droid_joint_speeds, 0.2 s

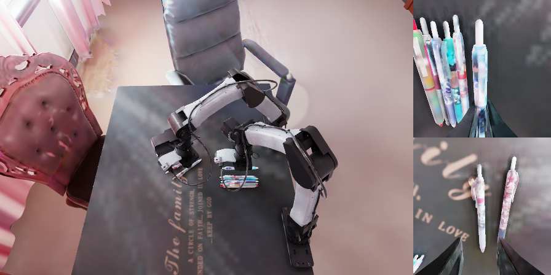R joints 26 128 108 -70 0 -11, 387 -40 70, -1 -1 -100, 60 -80 0, 37. L joints -55 104 66 -52 1 -56, 174 -27 43, -1 0 -100, 0 -100 0, 9. Camera 316 455 948, -1 -57 -82, -100 2 0

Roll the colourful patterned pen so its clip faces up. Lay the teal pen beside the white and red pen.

[0.00, 0.01, 0.00, 0.00, 0.00, 0.00, 0.61, 0.00, 0.00, 0.00, 0.00, 0.00, 0.00, 0.96]
